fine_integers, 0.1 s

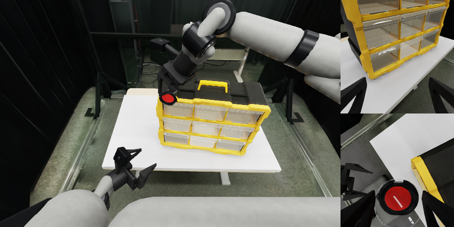R 477 67 389, 17 46 -87, 81 -57 -14, 58. L 356 140 179, 69 -70 -18, -71 -70 -1, 78. Camera 64 58 704, 70 0 -72, 0 -100 0
47706,6659,38897,-24592,-12212,-5168,5778,35646,14033,17942,19293,-8134,16204,7774

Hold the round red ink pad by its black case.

50828,7036,39024,-25368,-12258,-4601,5071,35383,13909,17743,19310,-7944,16141,7898
